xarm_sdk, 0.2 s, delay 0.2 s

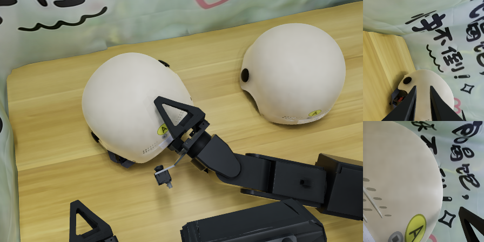R 334 44 154, 78 60 19, -15 -12 98, 100. L 181 216 160, 95 30 -9, 20 -33 92, 18. Camera 120 45 726, 30 -6 -95, -21 -98 0
right.set_servo_cartesian([334.4, 44.3, 154.0, 79.3, -0.1, 127.9])
right.set_gripper_position(846)
left.set_servo_cartesian([181.5, 216.1, 160.3, 95.9, -21.7, 105.5])
left.set_gripper_position(156)

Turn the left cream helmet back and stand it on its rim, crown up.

right.set_servo_cartesian([339.4, 46.4, 147.0, 78.9, -0.1, 127.9])
left.set_gripper_position(166)
